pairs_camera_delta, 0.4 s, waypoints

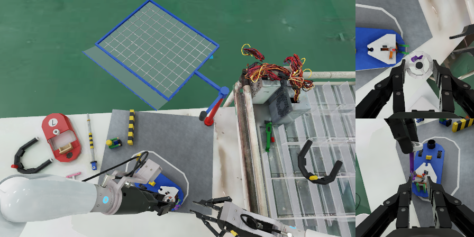R 55 283 684, -81 -4 59, 37 -82 45, 23. L -32 266 689, 53 33 78, 73 29 -62, 41. Camera 918, 4 -34 -94

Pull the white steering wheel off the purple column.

R: position x=+0 y=+0 z=+0 | L: position x=-10 y=+0 z=-2 rotation rx=+9.0 ry=+6.1 rz=+12.5 grip=-41
